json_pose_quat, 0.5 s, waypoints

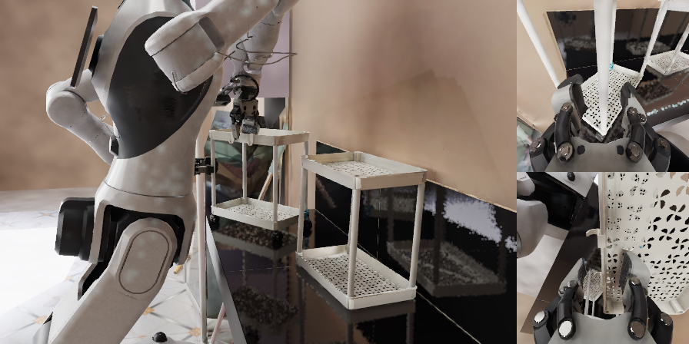R 239 146 302, -7 12 -99, 88 47 0, 50. L 177 277 188, 90 -44 -1, -44 -90 1, 51. Camera -169 -1154 448, 33 93 -19, 94 -33 0
{"right": {"position": [0.239, 0.146, 0.302], "rotation": [0.061, -0.513, -0.856, -0.036], "gripper": 0.050}, "left": {"position": [0.177, 0.277, 0.188], "rotation": [0.161, 0.691, -0.157, 0.687], "gripper": 0.051}}

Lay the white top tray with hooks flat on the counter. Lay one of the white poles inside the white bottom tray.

{"right": {"position": [0.238, 0.146, 0.302], "rotation": [0.063, -0.513, -0.856, -0.036], "gripper": 0.000}, "left": {"position": [0.178, 0.277, 0.189], "gripper": 0.000}}
